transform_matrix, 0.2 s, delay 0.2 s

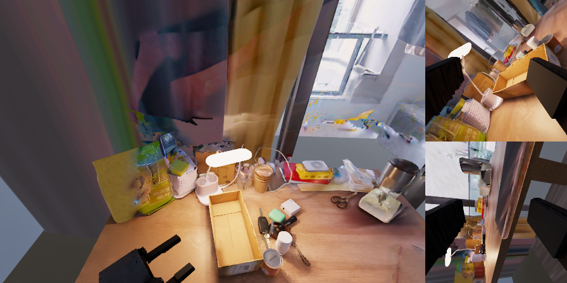R 221 -663 31, 99 -1 -15, -15 -15 -98, 72. L 374 77 173, 62 -79 5, -45 -40 -79, 72. Base. Camera 124 2 688, 82 0 -57, 0 -100 0
right matrix: 0.011 -0.154 0.988 0.221 -0.988 -0.153 -0.013 -0.663 0.154 -0.976 -0.154 0.031; gripper: 0.072
left matrix: -0.643 -0.455 0.616 0.374 -0.469 -0.402 -0.787 0.077 0.605 -0.795 0.046 0.173; gripper: 0.072
base: 0.000 0.000 0.000

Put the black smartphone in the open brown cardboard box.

right matrix: -0.056 -0.104 0.993 0.220 -0.993 -0.099 -0.066 -0.665 0.105 -0.990 -0.098 0.023
left matrix: -0.644 -0.455 0.615 0.374 -0.468 -0.401 -0.788 0.077 0.605 -0.795 0.045 0.173
